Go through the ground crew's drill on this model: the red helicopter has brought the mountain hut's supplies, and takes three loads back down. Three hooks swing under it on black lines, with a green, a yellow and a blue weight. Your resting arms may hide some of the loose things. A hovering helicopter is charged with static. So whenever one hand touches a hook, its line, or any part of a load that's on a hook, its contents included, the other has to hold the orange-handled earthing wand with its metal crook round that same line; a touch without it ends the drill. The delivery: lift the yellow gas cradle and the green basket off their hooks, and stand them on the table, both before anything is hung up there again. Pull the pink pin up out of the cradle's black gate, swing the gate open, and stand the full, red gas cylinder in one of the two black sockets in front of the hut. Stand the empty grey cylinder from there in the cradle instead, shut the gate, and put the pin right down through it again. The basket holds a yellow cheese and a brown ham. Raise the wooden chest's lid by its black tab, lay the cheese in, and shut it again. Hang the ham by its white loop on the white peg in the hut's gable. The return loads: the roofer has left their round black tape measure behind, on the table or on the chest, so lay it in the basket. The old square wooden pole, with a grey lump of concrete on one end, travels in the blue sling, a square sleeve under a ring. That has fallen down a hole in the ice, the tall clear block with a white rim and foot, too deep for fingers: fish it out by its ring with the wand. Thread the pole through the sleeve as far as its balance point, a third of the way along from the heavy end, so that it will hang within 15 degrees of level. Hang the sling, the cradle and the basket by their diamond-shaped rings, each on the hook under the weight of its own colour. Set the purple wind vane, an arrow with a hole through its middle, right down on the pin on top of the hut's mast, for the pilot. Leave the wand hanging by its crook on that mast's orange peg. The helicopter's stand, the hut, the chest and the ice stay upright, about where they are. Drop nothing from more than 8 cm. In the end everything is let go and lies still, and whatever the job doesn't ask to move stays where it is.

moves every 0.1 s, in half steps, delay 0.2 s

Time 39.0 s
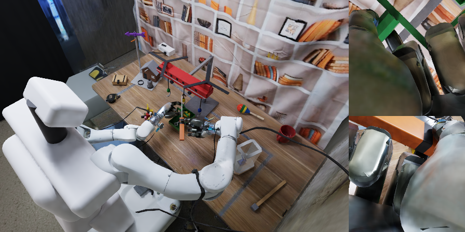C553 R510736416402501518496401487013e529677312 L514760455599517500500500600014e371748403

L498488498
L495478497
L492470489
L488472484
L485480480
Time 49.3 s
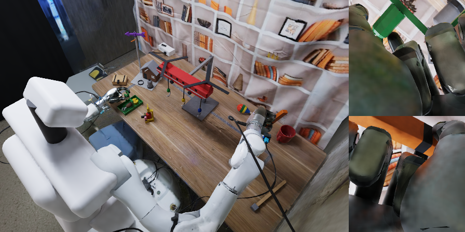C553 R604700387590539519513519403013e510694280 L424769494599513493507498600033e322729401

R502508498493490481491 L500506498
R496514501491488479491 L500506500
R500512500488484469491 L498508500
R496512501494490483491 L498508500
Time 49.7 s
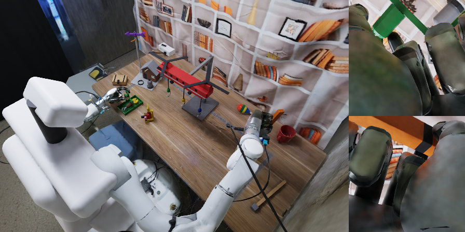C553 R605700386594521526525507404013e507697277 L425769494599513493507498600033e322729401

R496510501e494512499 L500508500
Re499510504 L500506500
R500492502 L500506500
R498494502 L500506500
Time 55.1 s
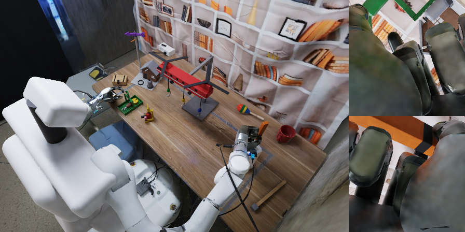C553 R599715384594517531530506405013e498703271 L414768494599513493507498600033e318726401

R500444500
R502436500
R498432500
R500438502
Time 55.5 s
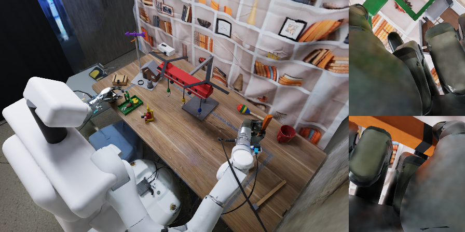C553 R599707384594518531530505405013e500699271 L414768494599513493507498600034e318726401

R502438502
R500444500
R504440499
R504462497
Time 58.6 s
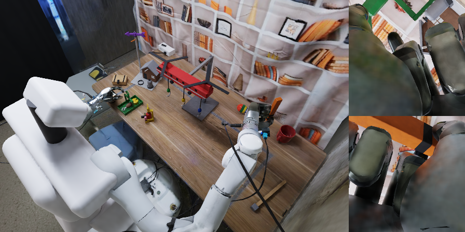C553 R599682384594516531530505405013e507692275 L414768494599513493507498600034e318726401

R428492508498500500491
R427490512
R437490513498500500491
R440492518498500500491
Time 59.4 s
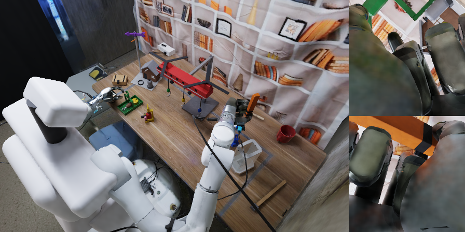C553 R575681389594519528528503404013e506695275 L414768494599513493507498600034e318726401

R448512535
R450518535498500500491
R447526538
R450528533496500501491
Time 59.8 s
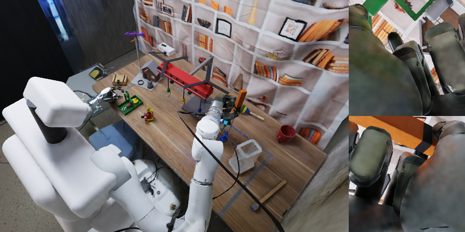C553 R565683396594521526526503404013e507693276 L414768494599513493507498600034e318726401

R449534529
R448540531e504524516
R448540529e505532520
R445540528
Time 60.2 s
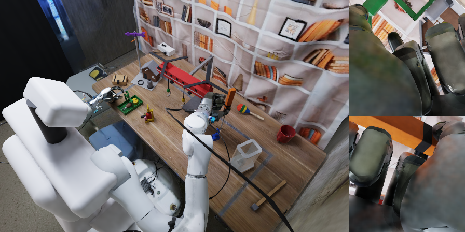C553 R556689402595521524525501403013e508693277 L414768494599513493507498600034e318726401

R445540524
R448542521
R446548518
R446552516500496500491
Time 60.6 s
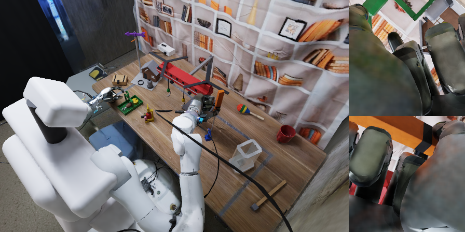C553 R547696406594521525526501403013e508698279 L414768494599513493507498600034e318726401

R447550513e484536504
R445554510
R443554508
R443552508
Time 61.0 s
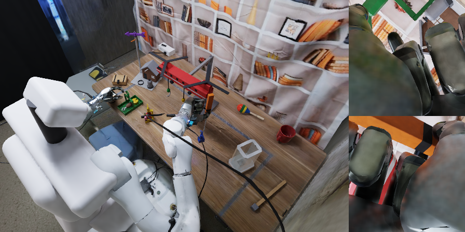C553 R537706408595519526526501404013e505704279 L414768494599513493507498600034e318726401

R442554506501494504491
R442554502
R443554500
R441554498500496502491
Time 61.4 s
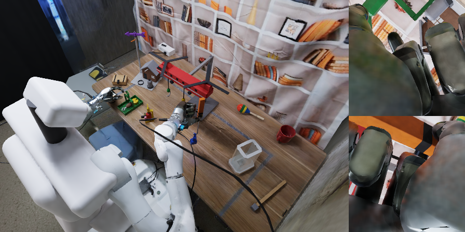C553 R529713409594519528528502404013e501708278 L414768494599513493507498600034e318726401

R441554496
R437558495501494506491
R440554492501494504491
R448548489500496502491
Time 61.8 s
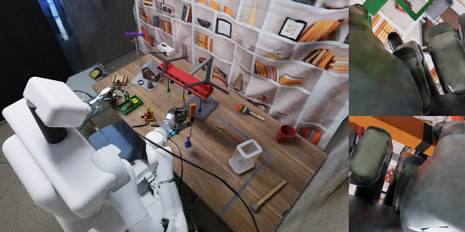C553 R520722409594518530530503404013e495712274 L414768494599513493507498600034e318726401

R446548489499494504491
R454538490501494504491
R464526489
R468520488e496478482
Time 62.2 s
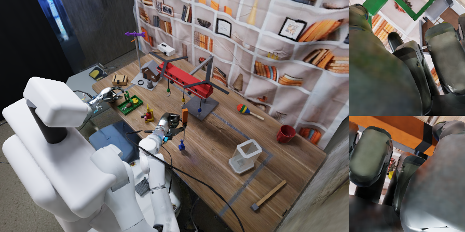C553 R512729407593516532532504405013e490711269 L414768494599513493507498600034e318726401

R475512491500496502491e500476484
R479508493
R483510492502498500491
R483508492
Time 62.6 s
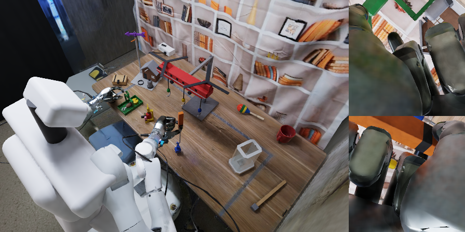C553 R508732406593517534533504406013e489708266 L414768494599513493507498600034e318726401

R481512493500496502491
R483510494
R491504495
R495502497
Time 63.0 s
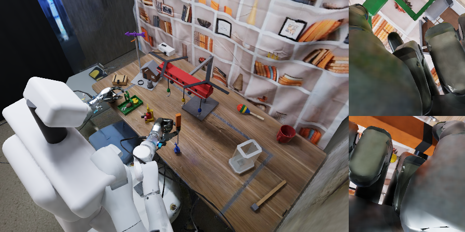C553 R505733404592516535535505406013e488706264 L414768494599513493507498600034e318726401

hold
hold
hold
hold
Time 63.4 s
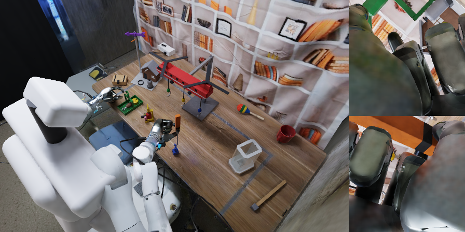C553 R505733404592517535535505406013e487706264 L414768494599513493507498600034e318726401

hold
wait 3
R500506500
R500512500
R500522498
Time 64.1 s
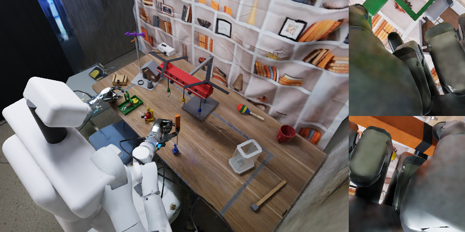C553 R505733404592516536535506407013e487706263 L414768494599513493507498600034e318726401

R500524498
R502524498
R504522499
R508522501
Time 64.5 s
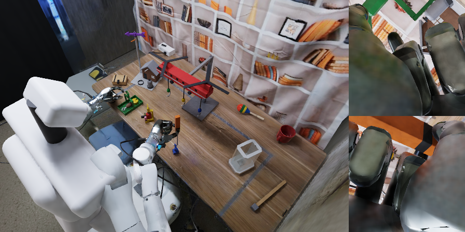C553 R505736404592516536535506407013e487706263 L414768494599513493507498600034e318726401

R510520503
R515516504
R515514504
R517510506
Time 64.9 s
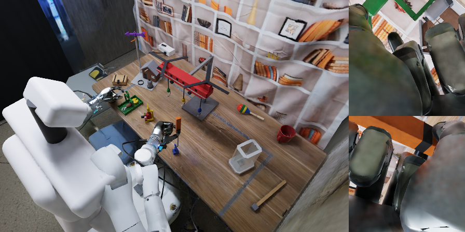C553 R506739405592517536536505407013e487706264 L414768494599513493507498600034e318726401

R519506505
R530498510
R538490513
R557498500505510509491
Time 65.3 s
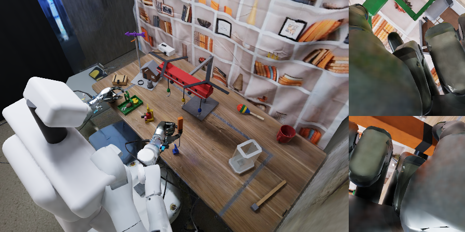C553 R510740406592518536536505407013e487707264 L414768494599513493507498600034e318726401

R571512488509520521491
R553514487506516515491
R550512483506514515491
R558516478508516525491
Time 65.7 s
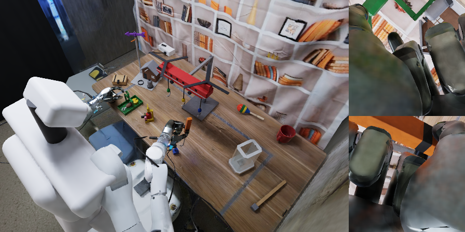C553 R519741406592524529527512405013e486709264 L414768494599513493507498600034e318726401

R554512479504514518491
R555506476506516515491
R558512470508518525491
R567512458510522529491e480500489
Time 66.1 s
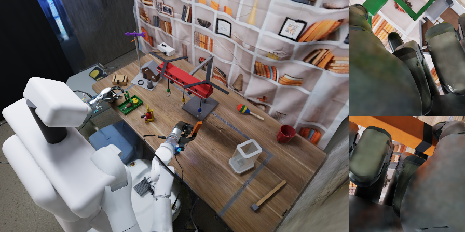C553 R528743402590537523516520403013e482710263 L414768494599513493507498600034e318726401

R568508454510522529491
R558514450508520529491
R553514446508520529491
R545518443508520529491
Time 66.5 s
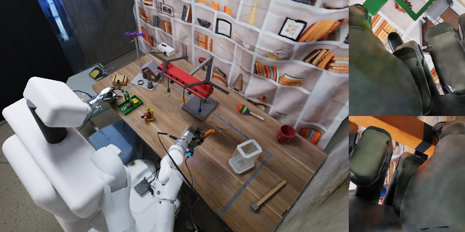C553 R540746393580558514495529405013e477711261 L414768494599513493507498600034e318726401

R540520442508520529491
R530526439506518531491
R528530438506518531491
R522534436506520531491
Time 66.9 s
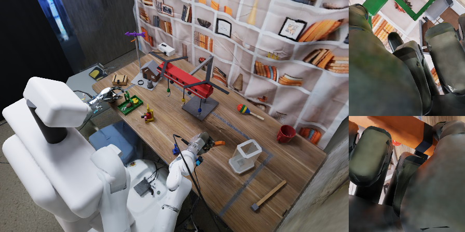C553 R545750383566574509476532408013e472712258 L414768494599513493507498600034e318726401

R518538437507520533491
R510542438507518533491
R509544436506518531491
R504550439506518531491
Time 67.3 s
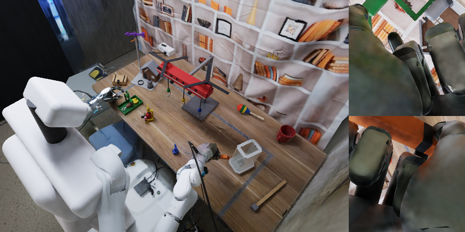C553 R547757372548588506458529414013e466712257 L414768494599513493507498600034e318726401

R500552441505518534491
R498556444505518534491
R499558448505518534491
R495562452505516534491
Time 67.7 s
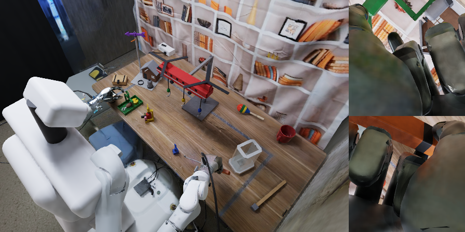C553 R547765363530595506444523420013e463712256 L414768494599513493507498600034e318726401

R494562458504516532491
R496540472503510520491
R496536482502508518491
R494536487505510520491
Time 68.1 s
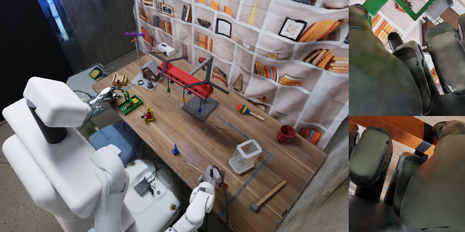C553 R546776355511599507432512427013e462713256 L414768494599513493507498600034e318726401

R496540484503510520491
R497528490502506514491
R499522494502506512491
R498520498503504510491
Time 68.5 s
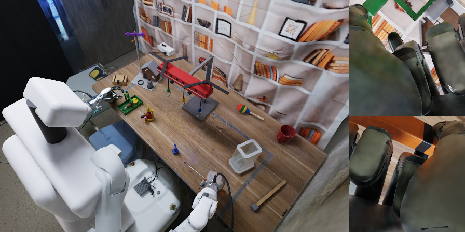C553 R545782352499600509427506432013e462714257 L414768494599513493507498600034e318726401

R500520498503504510491
R498518500501504510491
R500516498501504508491
R498514500503504508491
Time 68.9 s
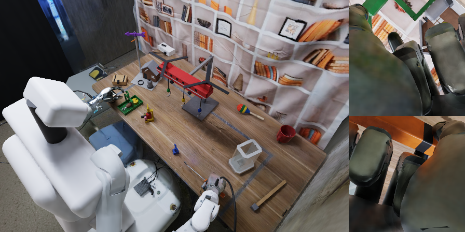C553 R544786352493599510425501434013e463715258 L414768494599513493507498600034e318726401

R498516498501504508491
R498510500
R500504502
hold
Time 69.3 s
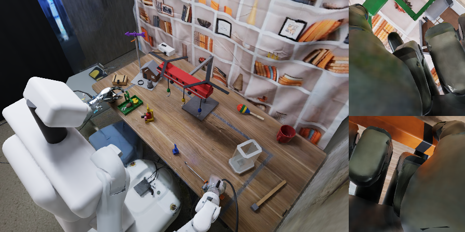C553 R544788351489599511423498436013e464715258 L414768494599513493507498600034e318726401

hold
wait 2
R498512500
R500520500502500498491
R498522500
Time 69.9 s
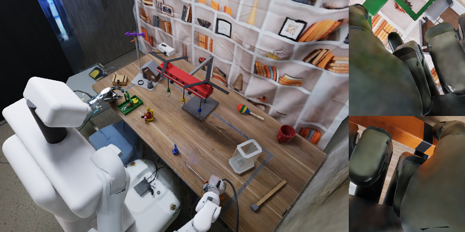C553 R544789351489599511423499436013e464716259 L414768494599513493507498600034e318726401

R496516501
R498514500
R500514502
R498514502
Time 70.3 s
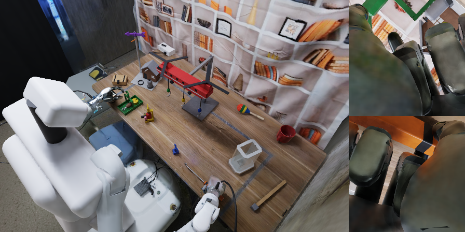C553 R544792351490599512423500436013e464716259 L414768494599513493507498600034e318726401

R498512502
R498510500
R498506500500498498523
R498502500500498500523
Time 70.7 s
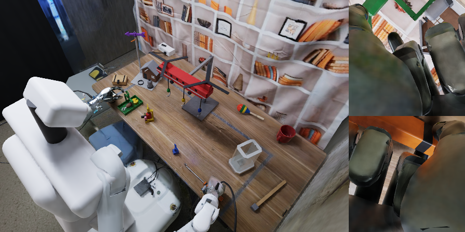C553 R544795351490599512423500436013e464717260 L414768494599513493507498600034e318726401

R498502500500500500514
hold
hold
hold
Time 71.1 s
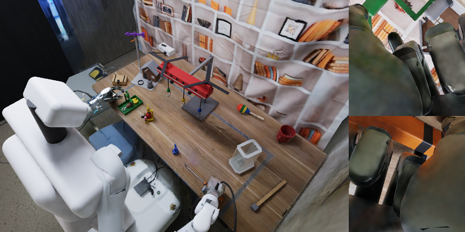C553 R544795351490599512423500436029e464717259 L414768494599513493507498600034e318726401

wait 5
R501480496
R503460494
R507448493
R509448493
R490458517501486490493
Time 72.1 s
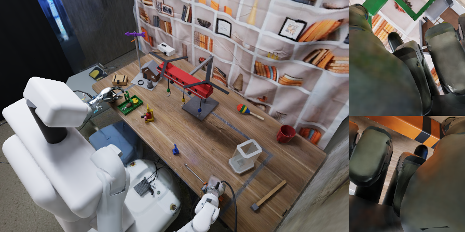C553 R544788351490599512423500436029e464715258 L414768494599513493507498600034e318726401

R474468544503474481493
R473482538502480488500
R471484538503480490500
R466478547502474484500
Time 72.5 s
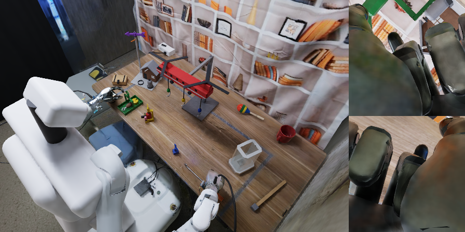C553 R541782357498599513432508427025e464714257 L414768494599513493507498600034e318726401

R469478541502478488500
R469476541502478488500
R466474547502474484500
R470476543504478487500
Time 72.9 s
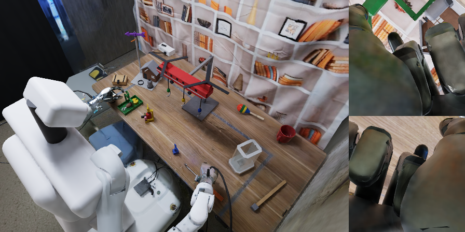C553 R536779363504599514444514418025e466713257 L414768494599513493507498600034e318726401

R470476543504478487500
R464474547502474484500
R466474543502478486500
R463476541502478486500
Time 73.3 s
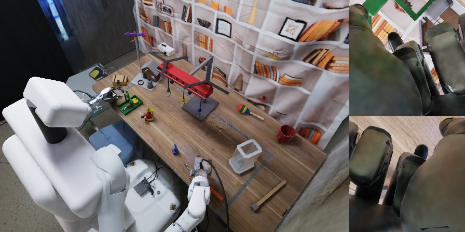C553 R529774372512598517460520410025e468713258 L414768494599513493507498600034e318726401

R458474546502474484500
R462474544502478488500
R462476544502478488500
R456476548504474483500
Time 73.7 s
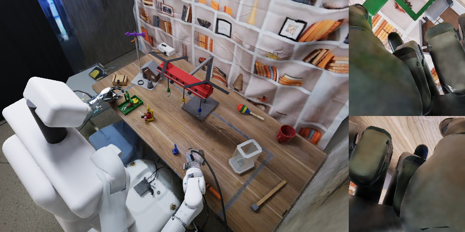C553 R522770380519596520476524406025e471713259 L414768494599513493507498600034e318726401

R458476544504478485500
R455480542502478488500
R450480547502474486500
R454480547502476488500
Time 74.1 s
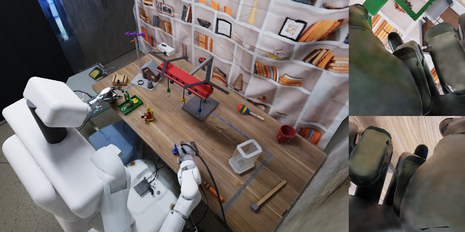C553 R514766388525594525494527404025e476713261 L414768494599513493507498600034e318726401

R452482547502478488500
R448484548502476484500
R448482546502476486500
R446484548502476488500
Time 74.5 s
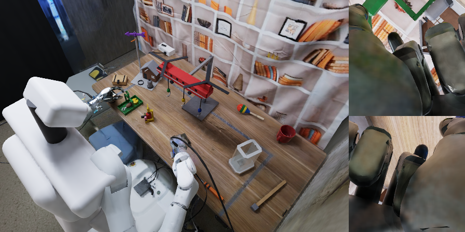C553 R504764397530591530512528405025e482713264 L414768494599513493507498600034e318726401

R446488550502476486500
R444488550502476486500
R444490550502476486500
R444492550502476486500
